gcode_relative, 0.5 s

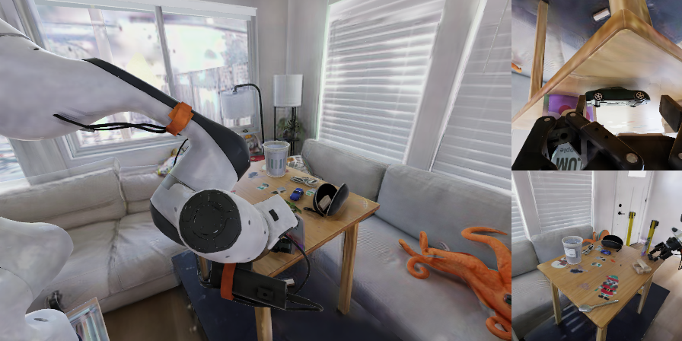R 446 -160 20, 64 33 -70, -44 90 1, 84. Camera 124 -454 402, 64 66 -39, 71 -71 -2

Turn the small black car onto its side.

G91 G1 X0.0 Y0.4 Z-0.2 A0.0 B0.0 C0.0 S83.5
